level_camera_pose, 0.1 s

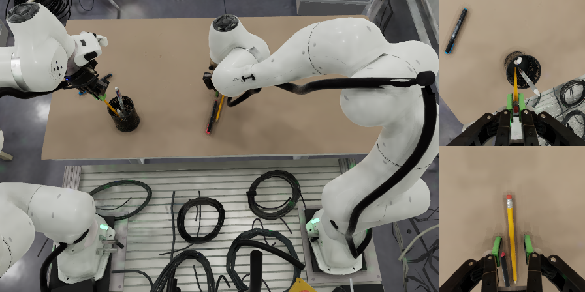R 30 1031 671, 1 100 0, 97 -1 -23, 31. L -336 869 556, 15 99 4, 94 -13 -31, 6. Camera 1049, 1 91 42, 100 -1 0
R508758418501600500597499477031 L416717389515599504594487469006

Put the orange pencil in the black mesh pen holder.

R507759418500600500597500477000 L416719389516599505594486469024
